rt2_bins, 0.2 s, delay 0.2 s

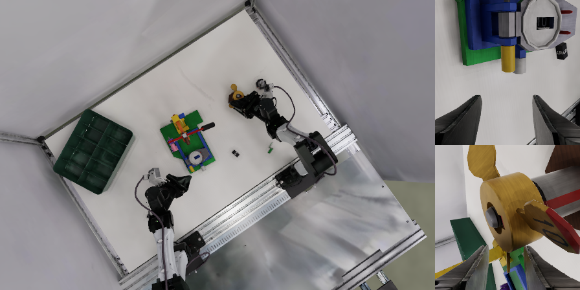R 394 -232 82, 85 24 -47, -44 -16 -88, 32. L 249 118 105, 44 -67 -60, -8 -69 72, 42. Camera 205 -15 1425, 6 -4 -100, -56 -83 0

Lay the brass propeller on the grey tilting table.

0 128 128 128 129 128 128 255 128 128 128 128 128 128 126
